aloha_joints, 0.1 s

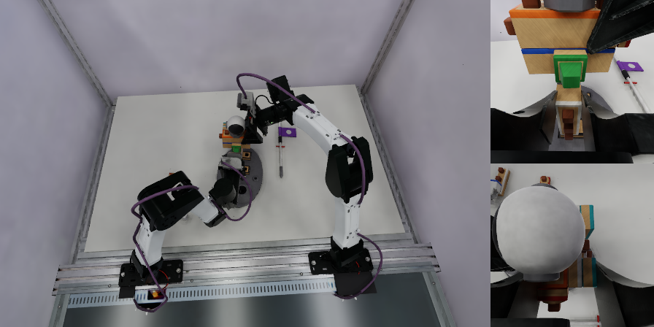R joints 22 115 101 -39 -50 -44, 407 -16 177, 6 86 -50, 100 -9 -4, 63. L joints -55 116 39 85 -45 5, 358 16 113, 98 -16 8, -16 -99 1, 31. Camera -179 4 974, 50 -2 -86, -6 -100 -1
[-0.959, 2.030, 0.678, 1.475, -0.786, 0.085, 0.33, 0.376, 2.009, 1.766, -0.684, -0.879, -0.765, 0.67]

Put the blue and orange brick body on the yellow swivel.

[-0.973, 2.042, 0.651, 1.494, -0.801, 0.090, 0.55, 0.385, 2.009, 1.780, -0.699, -0.866, -0.764, 0.23]
